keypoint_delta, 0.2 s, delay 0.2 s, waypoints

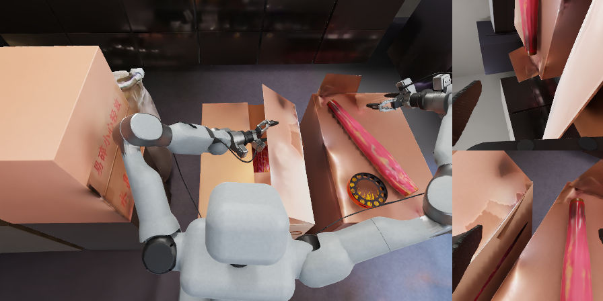R 601 748 673, -37 70 60, 85 0 52, 100. L 228 934 657, 83 31 46, -26 95 -17, 100. Camera 1861, 1 86 51, 100 -1 0

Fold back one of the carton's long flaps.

R500500500497500498505501502 L591442507536468485507459463
